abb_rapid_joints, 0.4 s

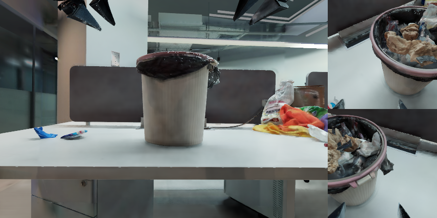R joints 6 75 82 -34 -15 -8, 404 -207 341, 80 36 -47, 41 -91 0, 51. L joints -15 84 89 -33 15 9, 422 161 335, 75 -45 -49, -51 -86 1, 53. Camera -47 -18 112, 100 3 -1, 3 -100 2
T_ROB_R: MoveAbsJ [6.3,75.0,82.5,-34.2,-15.1,-8.0], vmax, fine, tool0;
T_ROB_R: g_MoveTo 51.0;
T_ROB_L: MoveAbsJ [-14.8,84.1,88.8,-33.5,15.0,9.0], vmax, fine, tool0;
T_ROB_L: g_MoveTo 53.5;

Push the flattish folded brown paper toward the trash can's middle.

T_ROB_R: MoveAbsJ [4.2,74.2,81.7,-35.2,-17.3,-9.1], vmax, fine, tool0;
T_ROB_R: g_MoveTo 51.5;
T_ROB_L: g_MoveTo 53.8;
